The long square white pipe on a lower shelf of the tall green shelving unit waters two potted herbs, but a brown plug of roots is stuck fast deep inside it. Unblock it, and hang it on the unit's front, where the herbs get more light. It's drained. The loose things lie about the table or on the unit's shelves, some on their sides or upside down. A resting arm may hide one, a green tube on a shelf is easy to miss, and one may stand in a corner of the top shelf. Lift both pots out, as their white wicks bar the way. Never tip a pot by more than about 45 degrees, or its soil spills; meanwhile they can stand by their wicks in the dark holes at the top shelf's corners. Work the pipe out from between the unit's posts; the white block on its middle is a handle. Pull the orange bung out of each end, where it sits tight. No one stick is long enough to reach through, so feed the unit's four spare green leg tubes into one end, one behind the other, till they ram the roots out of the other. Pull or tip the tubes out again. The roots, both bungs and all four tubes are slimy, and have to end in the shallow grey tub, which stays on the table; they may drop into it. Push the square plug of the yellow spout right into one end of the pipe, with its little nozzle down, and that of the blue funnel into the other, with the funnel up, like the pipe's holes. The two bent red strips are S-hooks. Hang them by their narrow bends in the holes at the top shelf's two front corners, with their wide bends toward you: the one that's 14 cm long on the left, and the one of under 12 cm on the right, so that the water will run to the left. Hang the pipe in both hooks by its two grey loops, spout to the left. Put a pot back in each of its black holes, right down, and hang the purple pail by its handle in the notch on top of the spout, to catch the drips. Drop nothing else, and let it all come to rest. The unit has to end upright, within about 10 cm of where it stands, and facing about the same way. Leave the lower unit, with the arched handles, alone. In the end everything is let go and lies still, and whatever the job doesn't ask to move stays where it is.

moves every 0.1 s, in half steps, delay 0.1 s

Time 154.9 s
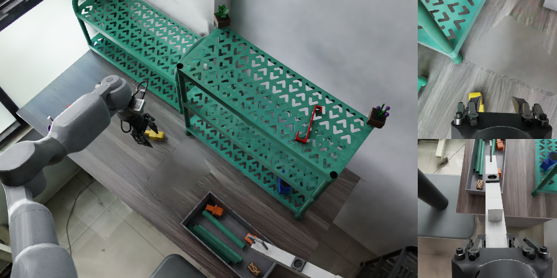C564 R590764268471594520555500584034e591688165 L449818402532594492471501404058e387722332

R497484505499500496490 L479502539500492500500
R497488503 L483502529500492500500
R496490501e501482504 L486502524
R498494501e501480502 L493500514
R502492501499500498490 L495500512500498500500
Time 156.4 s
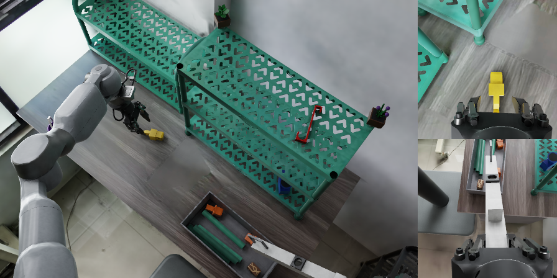C564 R589759269474595517555500584034e592682166 L442819414533594494479501402058e396722337

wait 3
L506514498
L512528497502500501500
L514538496
L509536494
L507530496
L501526498
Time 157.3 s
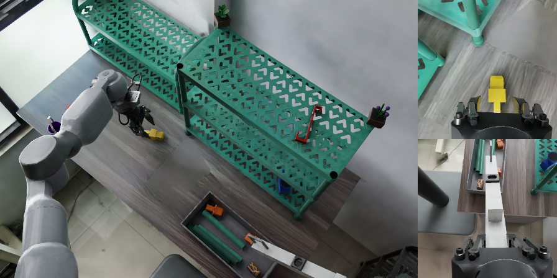C564 R589759269474595517555500584034e592682166 L446825414533594495478502402058e399725337

L501522498
L499514498
L499512498
L501516498
L503518497
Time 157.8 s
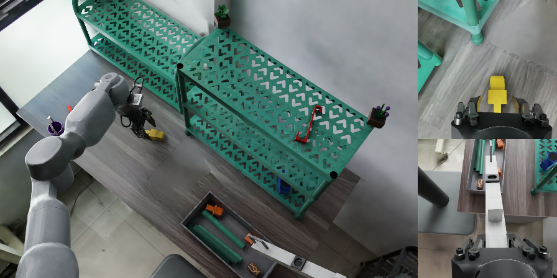C564 R589759269474595517555500584034e592682166 L446829414533594495479502402058e401726337

L501518498
L500510500501498502460
L498506499501498502460
L499502498500500500460
L496502499500500500469
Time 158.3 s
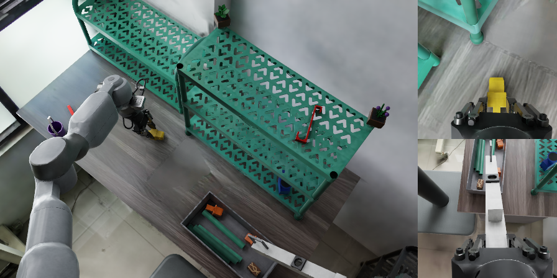C564 R589759269474595517555500584034e592682166 L448831413532595495479502402032e403727337

L496502499500500500469
L496502499500500500469
L496504499
L496504499
L496502499
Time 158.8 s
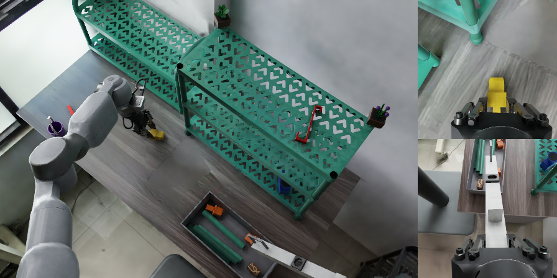C564 R589759269474595517555500584034e592682166 L448831413533594495478502402032e402727337

L496502499
L496504499
L496504499
L496502499
L496502499
L496504499
L496504499
L496502499
R481504513503502503490 L491486498
R460510529506504509490 L489470497
R441514536509502512490 L497454488500504500490
R437516537509502512490 L508448477499508498490
R435516538509504512490 L513446472499512498490
